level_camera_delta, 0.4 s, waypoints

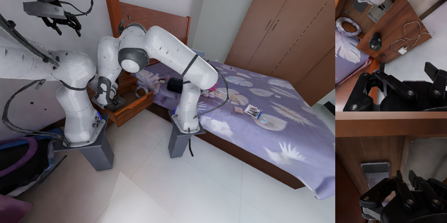R -400 651 778, 15 91 40, -84 -10 54, 25. L -547 141 753, -9 87 48, -97 2 -23, 88. Camera 538, 8 65 75, 99 -12 0

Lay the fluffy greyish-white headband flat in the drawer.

R601417566501489488499 L500500500500500500501
